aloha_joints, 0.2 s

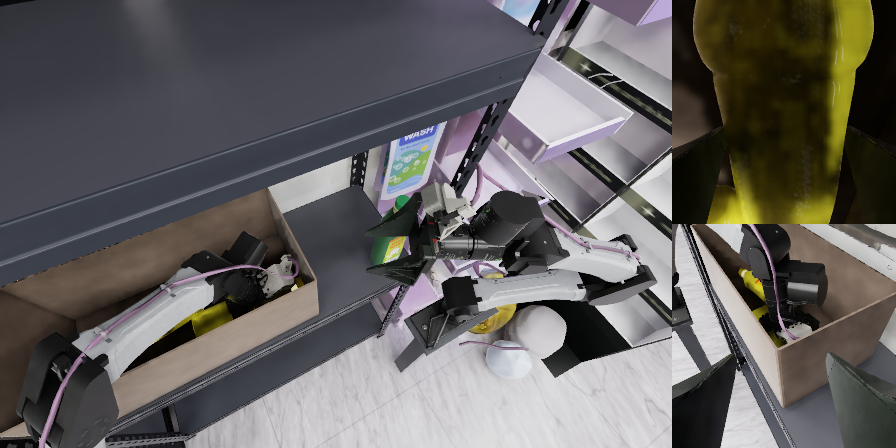R joints 62 23 42 -17 1 1, 111 -196 329, 48 87 4, 88 -48 -1, 68. L joints -56 122 96 -54 4 33, 238 54 34, 4 -18 -98, -100 0 -4, 87. Camera -86 -22 800, 48 -26 -84, -47 -88 0
[-0.984, 2.134, 1.673, -0.936, 0.066, 0.584, 1.00, 1.084, 0.401, 0.737, -0.299, 0.018, 0.013, 0.78]

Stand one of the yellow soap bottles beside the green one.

[-0.986, 2.147, 1.675, -0.936, 0.059, 0.582, 1.00, 1.085, 0.397, 0.741, -0.301, -0.016, 0.006, 0.79]
